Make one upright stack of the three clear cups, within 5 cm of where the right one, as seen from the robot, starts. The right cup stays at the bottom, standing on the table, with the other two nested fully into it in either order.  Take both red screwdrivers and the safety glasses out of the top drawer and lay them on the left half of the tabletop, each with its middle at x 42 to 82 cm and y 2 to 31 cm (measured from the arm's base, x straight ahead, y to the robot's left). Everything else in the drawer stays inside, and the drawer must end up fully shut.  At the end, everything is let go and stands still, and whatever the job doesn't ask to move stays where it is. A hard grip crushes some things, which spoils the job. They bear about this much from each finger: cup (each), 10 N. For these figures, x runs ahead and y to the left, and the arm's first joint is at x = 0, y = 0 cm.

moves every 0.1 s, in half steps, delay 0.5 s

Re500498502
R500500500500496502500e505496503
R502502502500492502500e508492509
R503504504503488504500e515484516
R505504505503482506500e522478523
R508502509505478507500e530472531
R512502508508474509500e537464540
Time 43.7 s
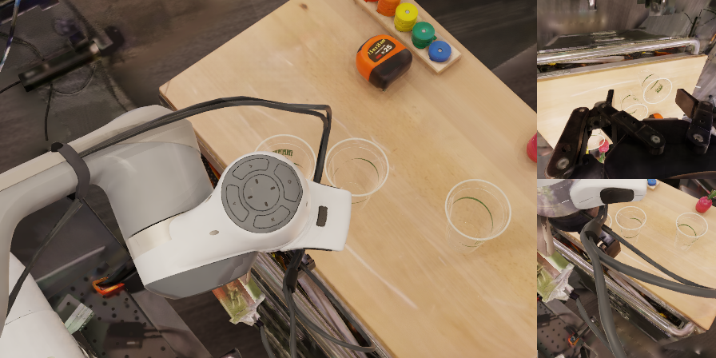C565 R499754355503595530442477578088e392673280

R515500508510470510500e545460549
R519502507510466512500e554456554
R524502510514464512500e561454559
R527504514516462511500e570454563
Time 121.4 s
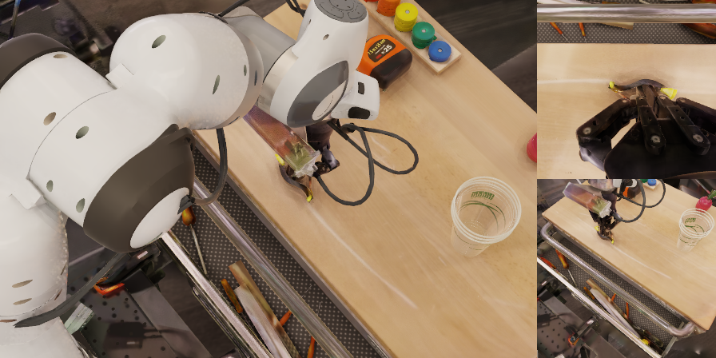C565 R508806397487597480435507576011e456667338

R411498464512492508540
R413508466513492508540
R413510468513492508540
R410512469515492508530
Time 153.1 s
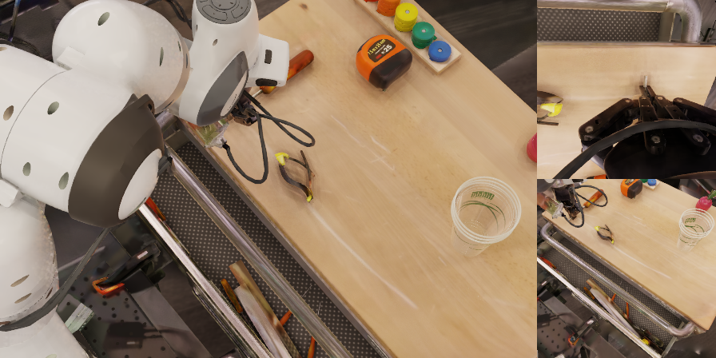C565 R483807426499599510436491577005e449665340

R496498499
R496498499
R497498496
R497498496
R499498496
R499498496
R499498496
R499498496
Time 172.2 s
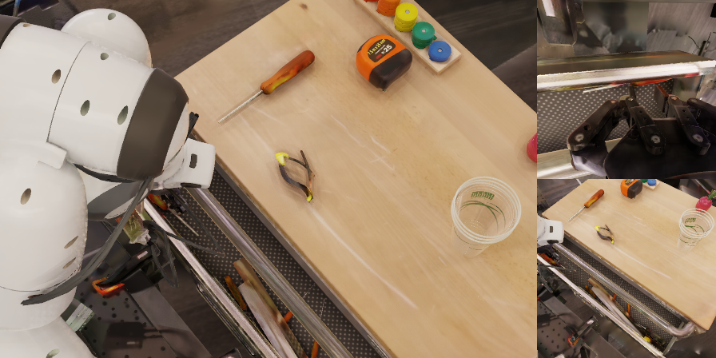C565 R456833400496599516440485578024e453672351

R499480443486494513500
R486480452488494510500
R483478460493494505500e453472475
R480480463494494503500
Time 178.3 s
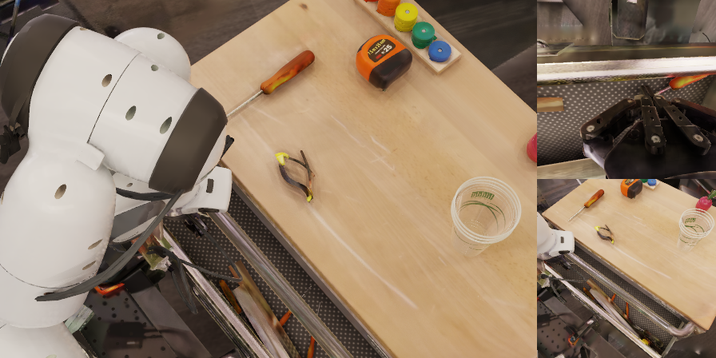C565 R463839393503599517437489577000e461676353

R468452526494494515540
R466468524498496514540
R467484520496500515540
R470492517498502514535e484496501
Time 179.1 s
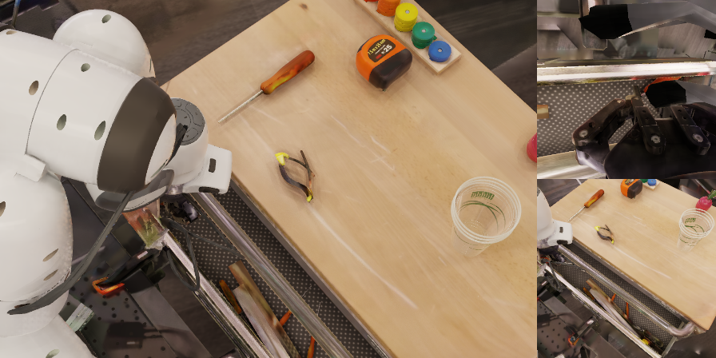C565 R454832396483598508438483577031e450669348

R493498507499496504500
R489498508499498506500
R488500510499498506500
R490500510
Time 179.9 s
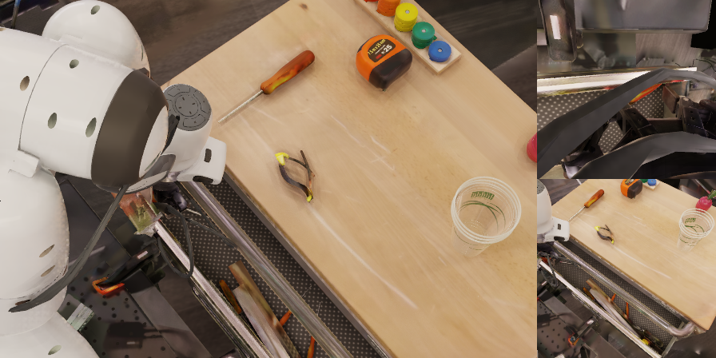C565 R448832400474596506441479578057e448669348

hold
hold
hold
R498512500501500504500
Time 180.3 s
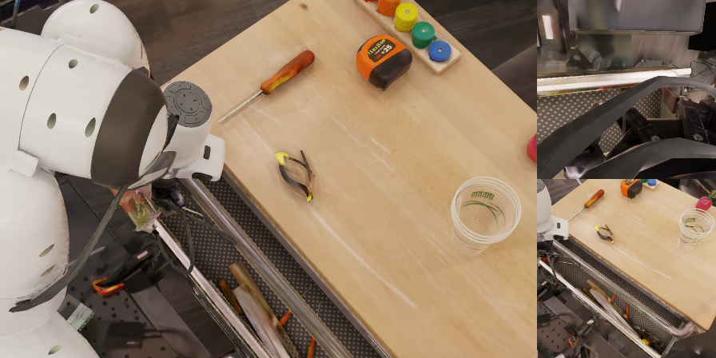C565 R447831401473596506441478578057e448669349

R496520501501502508500
R494528503499502516500
R494532503496500523500
R499526504497500519500
R507520505500498512500
R506514499501496506500
R508510501505494495500
R513506504508496485500
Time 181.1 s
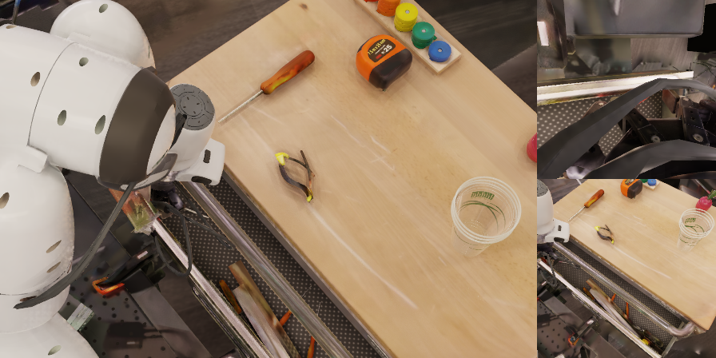C565 R445834400468595505444477580057e451671351

R517504507510496474500
R515504506511498470500
R513504504509498468500
R512504502506498466500
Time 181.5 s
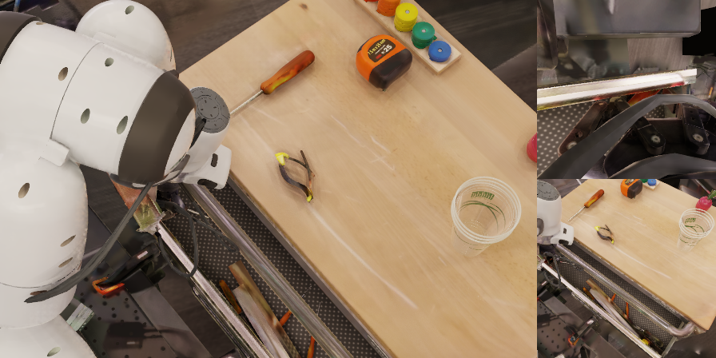C565 R445836401464593504447475581057e454673353

R517504503505500467500
R512502500502500475500
R511500496502502486500
R513498494501502492500
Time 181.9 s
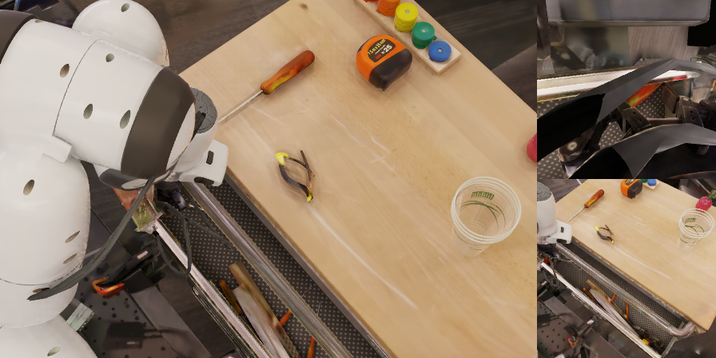C565 R447837404475596509444478580057e453674354

R515498491501502494500
R515498491501500494500
R511498492
R507498493
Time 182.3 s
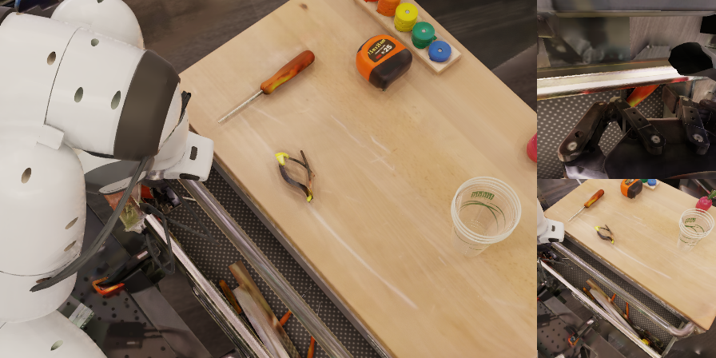C565 R447838405486599510442484580057e450674357

R505498495
hold
hold
hold
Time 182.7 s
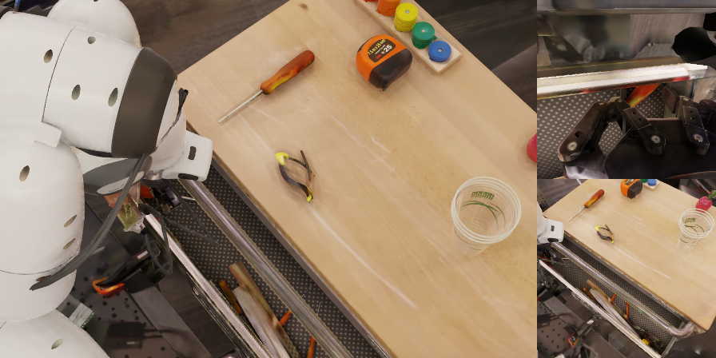C565 R449838405488599510442484580057e449674358

hold
R496498503
R495498505
R495496505500500498492
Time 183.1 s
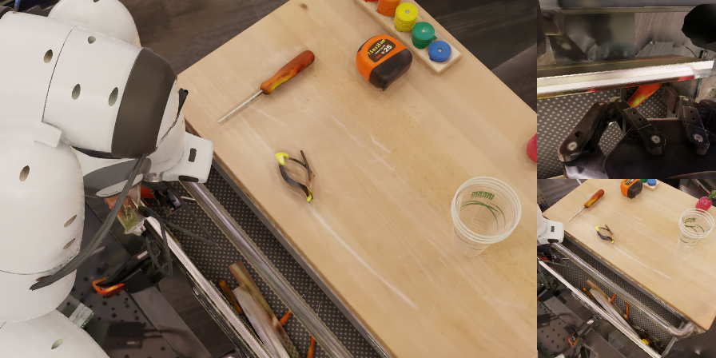C565 R449838404489599510442485580057e449674358

R495496507500500498493
R495496509500500498486
R496496511502502498493
R496496515502504498486
R494496513500504498493
R494498511500504498486
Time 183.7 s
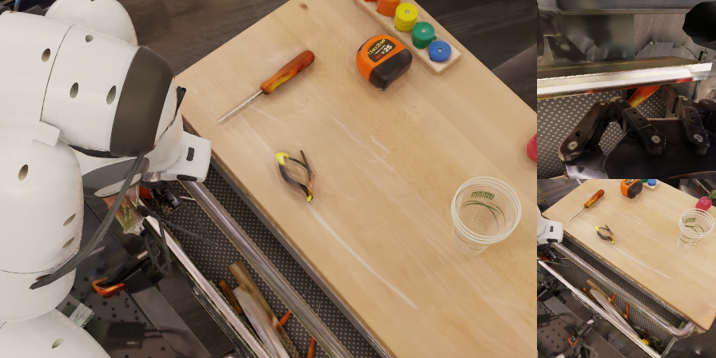C565 R449838404489599510441486579049e448674358

R493498509500504500493
R495496509500504502494
R499498504
R501498504
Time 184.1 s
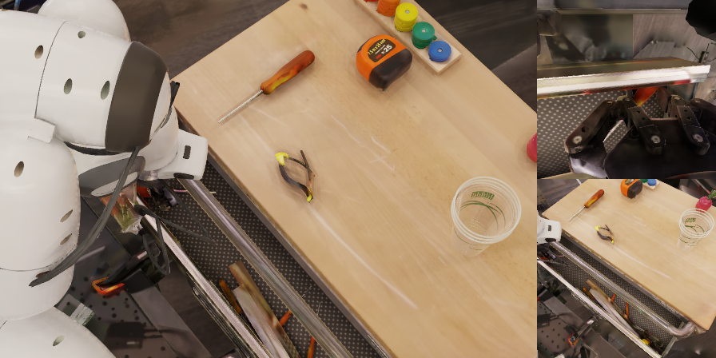C565 R448838405491599510440486579034e447675359

R500500500500500500500
hold
hold
hold
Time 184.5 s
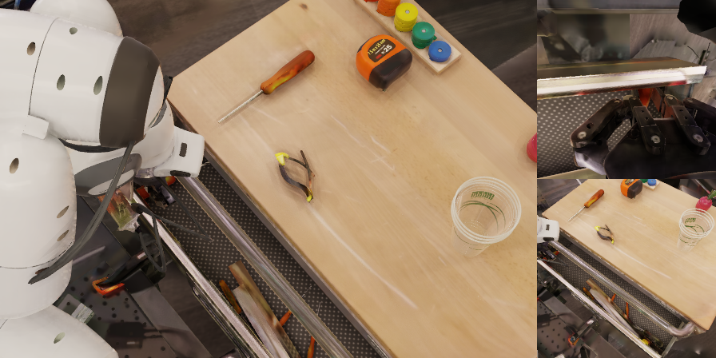C565 R448838405492599510440487579026e445675360

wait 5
R500500500500502500507
R498498500500502502507
R493498495495500509506
R487498492489496516500
R484496489485494521500
R489494496489496516500
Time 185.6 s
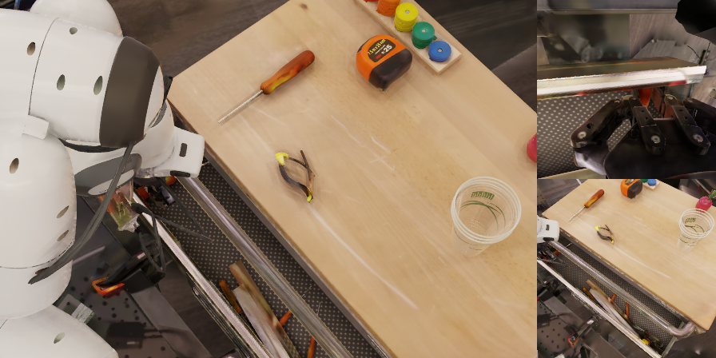C565 R448838405492599510440487579028e445675359

R489494498492498512500
R492496499495498507500
R492496501
R492494503499500504467
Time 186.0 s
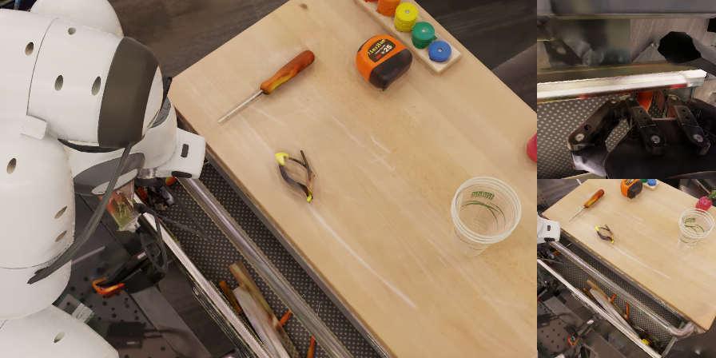C565 R447838404487599506440487579034e445674359

R492494503499500504467
R494494503498500502469
R498496502500500500478
R498496500500500500478
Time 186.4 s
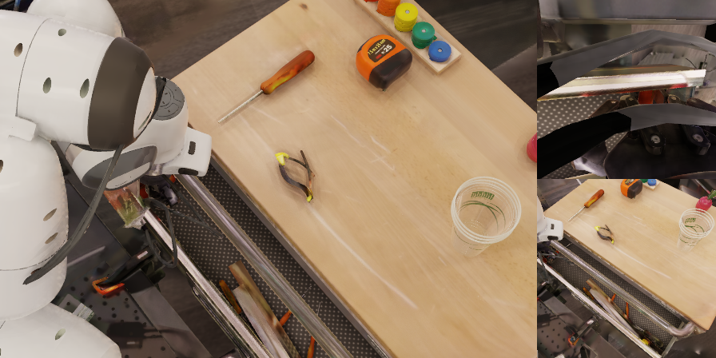C565 R446838404483599504439487579034e444673358

R500498500500500500478
hold
hold
hold
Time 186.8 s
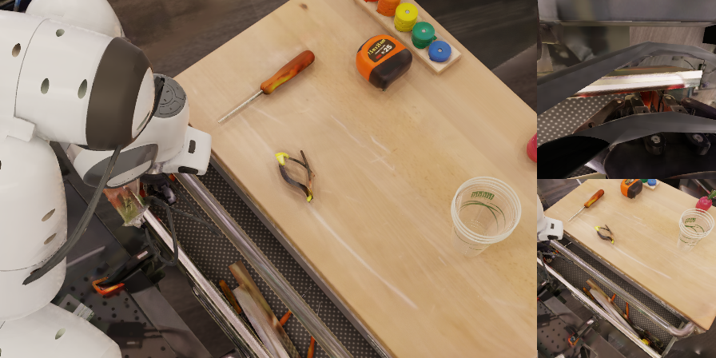C565 R445838404482598503440487579022e443673358

hold
R515490506506498485490
R529480513511498472490
R534470510514498463490
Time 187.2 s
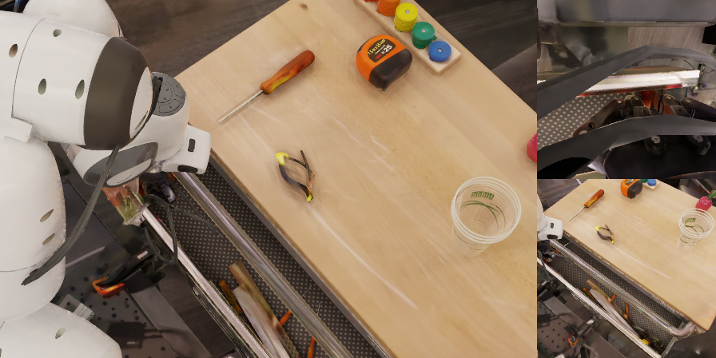C565 R445837404482598503440487579022e442673358

R529464503513496459490
R518454489503496481490
R511446480492498501490
R510442476481500521490
R514442477477500534490
R513452480474502539490
